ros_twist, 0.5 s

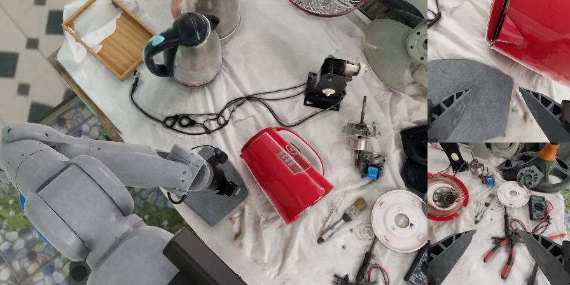R 267 -299 161, 58 14 -80, 25 -97 1, 78. L 239 107 57, 32 -29 -90, 10 -94 34, 78. Camera 89 14 1174, 18 17 -97, 68 -73 0

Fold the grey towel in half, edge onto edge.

right_twist: {linear: {x: 0.000, y: 0.000, z: 0.000}, angular: {x: 0.00, y: 0.00, z: 0.00}}
right_gripper: {position: 0.078}
left_twist: {linear: {x: -0.077, y: -0.062, z: 0.001}, angular: {x: 0.14, y: 0.34, z: -0.43}}
left_gripper: {position: 0.078}
